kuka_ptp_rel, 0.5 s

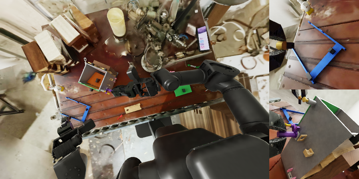R joints -55 -17 78 -108 -107 20 -29, 315 278 138, 14 88 -45, 59 -44 -67, 14. L joints 95 43 69 -146 -44 32 -57, 205 612 134, 31 55 -78, -93 1 -37, 20. Camera 288 136 700, 1 1 -100, -25 -97 -1

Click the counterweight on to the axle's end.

R: GRIP(0.0)
L: PTP_REL {A1 1.78, A2 -7.07, A3 -7.49, A4 3.39, A5 -21.43, A6 -8.72, A7 30.63}
L: GRIP(0.0)
